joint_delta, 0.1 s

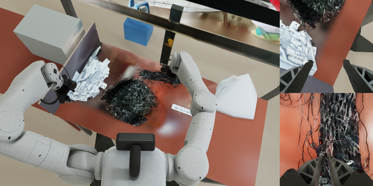R joints -15 -66 -5 -39 12 17 69, 560 -199 15, 2 13 -99, 100 -9 1, 12. L joints 107 49 -80 -105 -60 1 -55, 350 337 222, 1 -17 -98, -100 -8 0, 60. Camera -26 -8 1203, 38 -1 -93, 2 -100 2

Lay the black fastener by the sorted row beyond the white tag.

R500500500501500499500499 L500500500500500500500501
